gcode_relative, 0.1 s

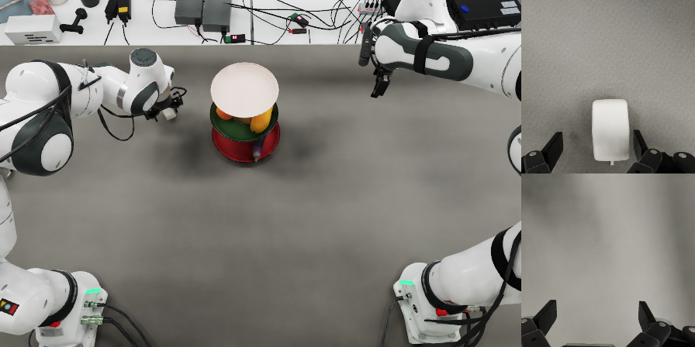R 608 -408 216, 1 0 -100, 97 -26 1, 89. L 631 314 26, 13 9 -99, 48 -88 -2, 78. Camera -55 -1 1053, 39 -3 -92, -3 -100 2

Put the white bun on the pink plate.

T1 G91 G1 X0.0 Y0.0 Z0.0 A0.0 B0.0 C0.0 S88.8
T2 G91 G1 X0.0 Y-0.1 Z0.5 A0.0 B0.0 C0.0 S77.5
